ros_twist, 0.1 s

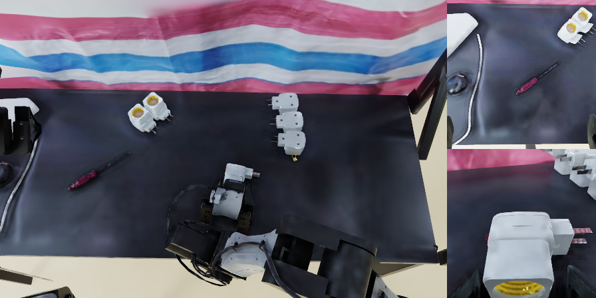R 279 -4 16, 93 -18 -33, -19 -98 1, 63. L 278 356 310, 47 -1 -88, 0 -100 1, 98. Camera 1 -8 877, 39 3 -92, 2 -100 -2

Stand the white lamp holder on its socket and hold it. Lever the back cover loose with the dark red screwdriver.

right_twist: {linear: {x: 0.000, y: 0.000, z: 0.000}, angular: {x: 0.00, y: 0.00, z: 0.00}}
right_gripper: {position: 0.064}
left_twist: {linear: {x: 0.000, y: 0.000, z: 0.000}, angular: {x: 0.00, y: 0.00, z: 0.00}}
left_gripper: {position: 0.098}
